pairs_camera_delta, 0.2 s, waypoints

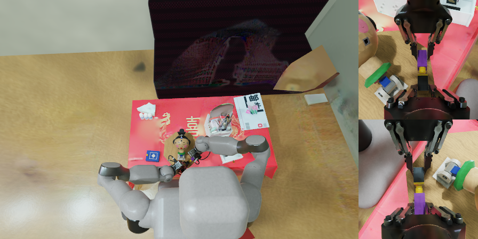R 113 304 1441, -12 50 86, -60 -73 34, 22. L 59 342 1427, 48 -1 87, 60 73 -33, 22. Camera 1491, -2 -41 -91

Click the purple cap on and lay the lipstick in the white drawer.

R: position x=+0 y=+0 z=+0 grip=-14 | L: position x=+7 y=-7 z=+2 rotation rx=+0.3 ry=+0.2 rz=+0.0 grip=-14
